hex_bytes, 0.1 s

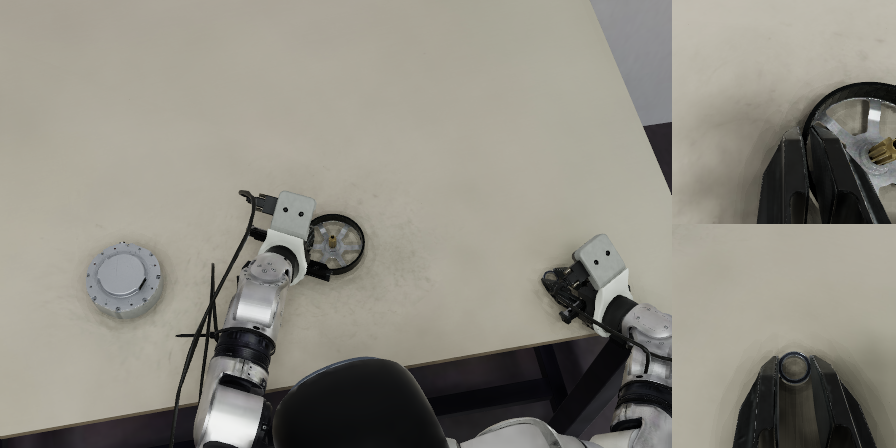R 286 1052 495, -54 48 69, 79 0 61, 19. L -40 1040 561, 28 58 77, 94 -1 -34, 6. Camera 1061, 0 88 48, 100 0 0

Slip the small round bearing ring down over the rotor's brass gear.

83D7F07EE8047F4804DF7800800800800800800FFF
